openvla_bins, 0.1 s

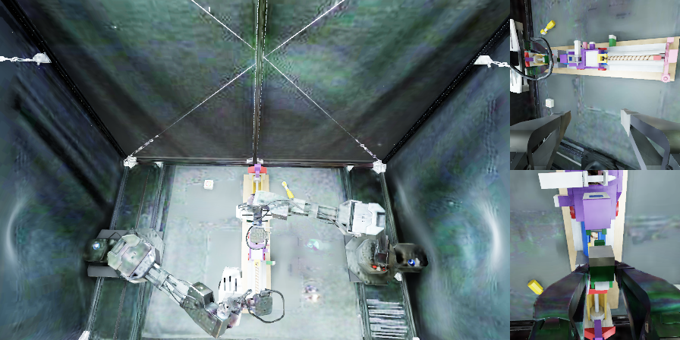R 6 181 1075, -3 45 89, -100 -2 -3, 22. L -59 332 859, 13 -6 99, -1 100 6, 56. Camera 1216, 2 -45 -89

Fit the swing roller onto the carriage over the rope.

128 128 128 128 128 128 0 128 128 128 128 128 128 241
